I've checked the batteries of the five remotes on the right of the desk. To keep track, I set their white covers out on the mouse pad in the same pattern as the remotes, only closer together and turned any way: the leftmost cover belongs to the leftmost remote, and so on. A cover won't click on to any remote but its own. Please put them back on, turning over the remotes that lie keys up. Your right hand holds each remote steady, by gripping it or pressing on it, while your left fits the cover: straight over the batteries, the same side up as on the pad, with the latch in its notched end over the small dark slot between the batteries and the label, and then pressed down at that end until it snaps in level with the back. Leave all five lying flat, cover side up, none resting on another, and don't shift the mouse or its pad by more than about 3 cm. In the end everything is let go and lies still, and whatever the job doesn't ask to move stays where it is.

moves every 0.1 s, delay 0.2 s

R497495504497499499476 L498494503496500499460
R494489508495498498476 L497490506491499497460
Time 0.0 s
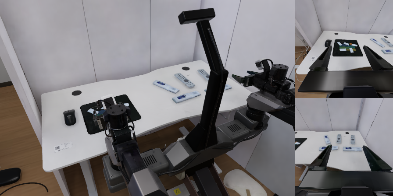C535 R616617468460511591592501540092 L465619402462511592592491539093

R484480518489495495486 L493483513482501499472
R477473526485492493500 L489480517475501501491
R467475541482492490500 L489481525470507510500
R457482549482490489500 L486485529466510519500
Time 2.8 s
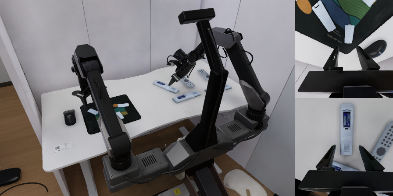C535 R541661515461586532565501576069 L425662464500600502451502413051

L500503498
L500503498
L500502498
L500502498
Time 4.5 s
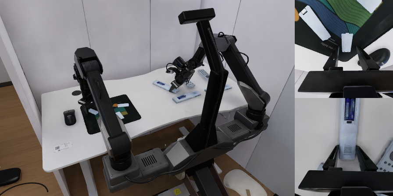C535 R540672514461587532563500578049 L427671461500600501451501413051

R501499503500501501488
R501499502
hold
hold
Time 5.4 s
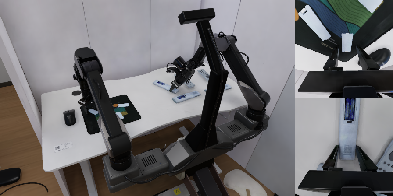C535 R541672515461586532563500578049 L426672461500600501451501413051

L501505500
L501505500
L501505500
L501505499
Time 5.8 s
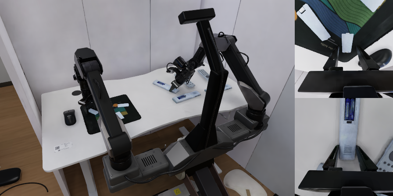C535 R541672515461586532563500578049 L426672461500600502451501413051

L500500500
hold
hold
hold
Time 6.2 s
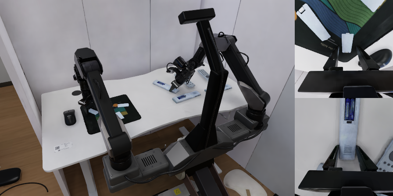C535 R541672515461586532563500578049 L426672461500600502451501413051

L500502500500500500471
L500503500500500500471
L501502500500500500483
L501502501501500500494
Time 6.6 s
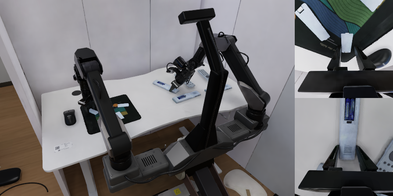C535 R541672515461586532563500578049 L426673461499600501451500413027

L501502501501500500494
L501502501501500499495
L501502501500500499505
L501502501
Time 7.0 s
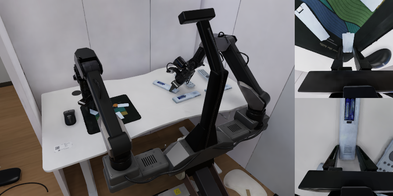C535 R541672515461586532563500578049 L426673461499600501451501413027

L501502500
L501502500
R500493500 L501495500
R499485500 L501488500
R494474488 L508480500501493500500
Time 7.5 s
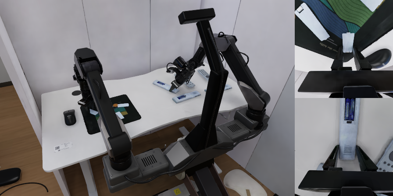C535 R541671514462587531563500578049 L426672461500600501451501413027

R488466478 L513473501501486502500
R478474455501500502490 L525476502501475503500
R473488438501502501490 L532482503501466503500
R471499425500500500490 L538488502501465503500
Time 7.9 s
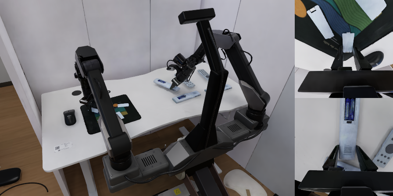C535 R538662504463587533568501574049 L432667461499600500481500402027

R471501423500499500490 L539489502501465503500
R471500427501500500490 L540489502501465503500
R472500429501500500490 L540490502500464503500
R475499437 L540490502500465503500
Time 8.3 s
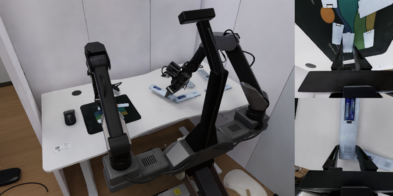C535 R530664480465587534571500571049 L445666461497600499530500405027

R478499446500499500490 L540491501499465503500
R484504461 L541491500499465502500
R486508471 L540492501499465502500
R492514484 L540492502499465502500
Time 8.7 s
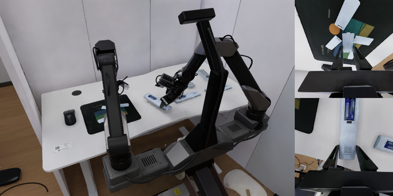C535 R523665459466588534572501570049 L460665461496600495577500436027

R495517491 L540492502499465501500
R497516496 L540494501498465501500
R499514497 L539494501498464501500
R499508498 L540495501498464500500
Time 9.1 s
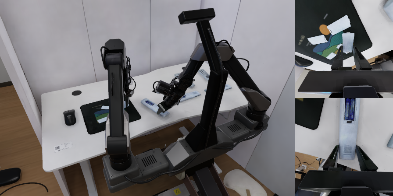C535 R521671456466588534571501570049 L475663462499600492599500488027

R499503498 L540495500498465499500
R499501498 L536495500499468500500
R499501498 L533494500499472500500
R500501498 L527494500499477500500
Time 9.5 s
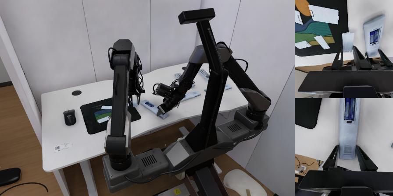C535 R520672456465587535572501570049 L489663463505599490591500541027

R500501498 L522495500500481500500
R500501498 L515496500500487500500
R500501498 L510495500500493500500
R500501498 L505496500500497500500
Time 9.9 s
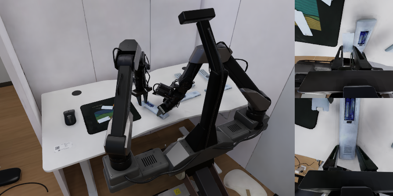C535 R520672456465587535572501570049 L499662463509599490574500567027

L502496500
L501496500
L500496500
L500496500
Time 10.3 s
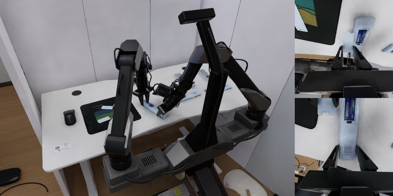C535 R520672456465587535571501570049 L500662463509599490573500568027

L500496500
L500496500
L500497500
L500497500
L500498500
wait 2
L504502504
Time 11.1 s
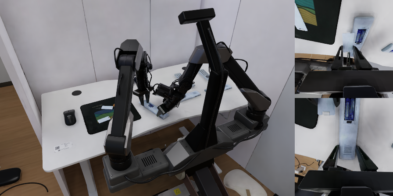C535 R520672455465587535571501570049 L500661463509599490573500568027

L508505507
L515509512
L519515514499502500500
L516516512
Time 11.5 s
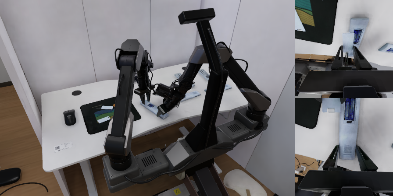C535 R520672455465587535571501570049 L502661466510599492573499569027

L511516507
L505514502
L503513501
L501512500
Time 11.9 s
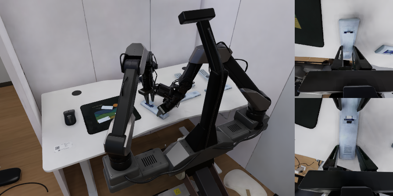C535 R520672455465587535571501570049 L507665470510599492574498567027

L500511499
L500508499
L500505499
L500504499
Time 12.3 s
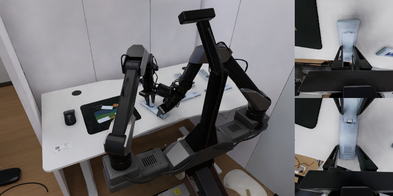C535 R520672455465587535571501570049 L507668470510599491574499567027

L500503499
L500503499
L500503499
L500503499
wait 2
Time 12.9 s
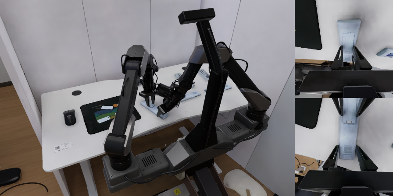C535 R520672455465587535571501570049 L507668470510599491574499567027

L500501501
L500500502
hold
L500501500
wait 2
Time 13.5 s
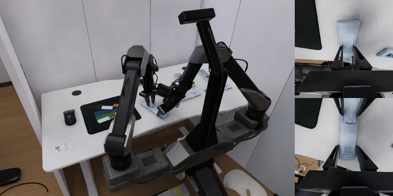C535 R520672455465587535571501570049 L507668470509599491574499567027

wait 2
L500501500500501500514
L501501500500500500509
L501495500
L501488500
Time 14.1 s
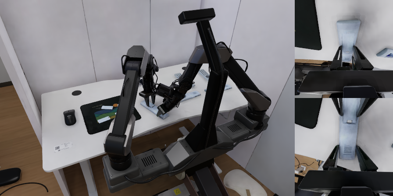C535 R520672455465587535571501570049 L507669470509599490574500567037

L501488500
L502489499
L503492498498500498471
L503494498496499496470
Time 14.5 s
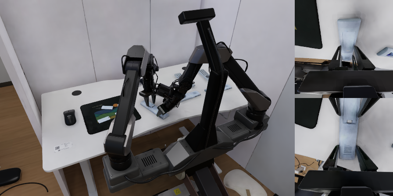C535 R520672455465587535571501570049 L508667469509599490574500567036

L502498501498499497484
L499503500
L498505500
L498506501
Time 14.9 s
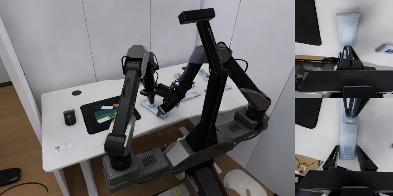C535 R520672455465587535571501570049 L509666468512598487574500567004

L498507500
L498508500
L498507500
L498507500
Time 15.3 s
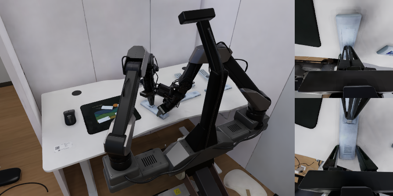C535 R520672455465587535571501570049 L509668468513598487574500567004

L498505500
L498506500
L498506500
L498506500
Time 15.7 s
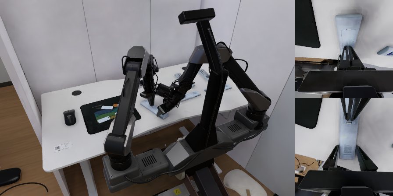C535 R520672455465587535571501570049 L509669468513598487574499567004

L498506500
L498506500
L498506500
L498506500
L498506500
L498506500
L498498500
L497491501
L488480500500494500540
L479471500502489501540
R503493500 L458477491503475503532
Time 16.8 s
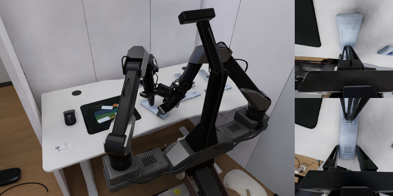C535 R520672455465587535571501570049 L508667468513598486573500569018

R506486500 L443487483505464504513
R513475512 L433494476504459505500
R518466525 L432493476504458505500
R518471552502501503490 L433493477504458506500
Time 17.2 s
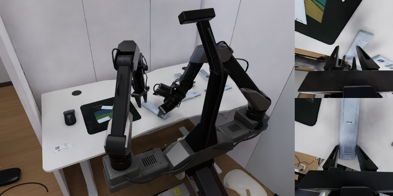C535 R523670454466589532569500572049 L490664462512599493537502593050

R518482571503500504490 L432495477503459507500
R520490583503501503490 L437496478502462506500
R523492583502502502490 L442497480501465505500
R521491581503502503490 L453497483500471504500
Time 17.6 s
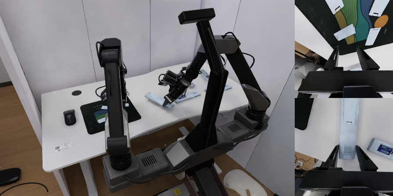C535 R532666477464589529564501577049 L464664452505600500476501597050

R519489581504502503490 L460497486500476504500
R516489571504502503490 L472498491500483503500
R515491562503502502490 L480498494500488502500
R512498545503502501490 L490498497501494501500
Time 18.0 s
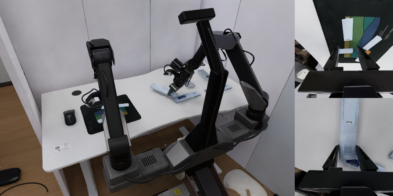C535 R537665501461587529562502578049 L451664447501600499451501587050

R509504534503502501490 L495498499
R506510521 L498498500
R502512515503502501490 L498497501
R502510511503502501490 L498497501
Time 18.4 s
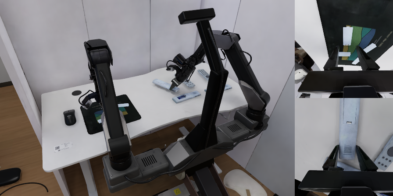C535 R541668512461588528562502579049 L449665446500600499447501585050

R502508509503502501490 L498497500
R502502508503502500490 L498498500
R503500507
R504499506
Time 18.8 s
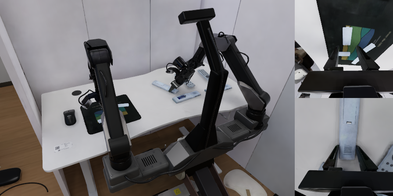C535 R539672513459586530562502579049 L449664446500600500446500584050

R504499506
R504499506
R504499505
R503499504
R502499503
